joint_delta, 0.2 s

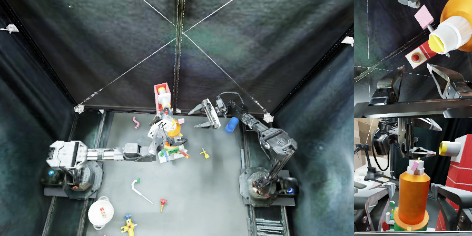R joints -63 13 18 99 91 -126, 245 -90 302, -41 90 12, 91 40 9, 60. L joints 4 7 -6 77 78 29, 244 51 392, 96 -13 -23, -14 48 -87, 61. Camera -207 7 1226, 44 -2 -90, 4 -100 4

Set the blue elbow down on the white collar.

R477480483423481512502 L472498501497527495499
